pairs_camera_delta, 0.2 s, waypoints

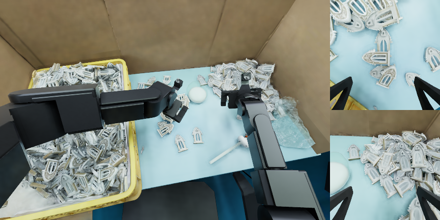R 306 -77 637, 10 -45 89, 99 -6 -14, 100. L 16 6 608, 14 34 93, 85 45 -29, 99. Base. Camera 635, -1 -50 -86

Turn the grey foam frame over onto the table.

R: position x=+0 y=+1 z=+1 rotation rx=+0.2 ry=+0.0 rz=-0.1 | L: position x=-9 y=-1 z=+23 rotation rx=-1.7 ry=-1.3 rz=+0.8 grip=-1 | base forward=+0 left=+0 turn_left=+0.0
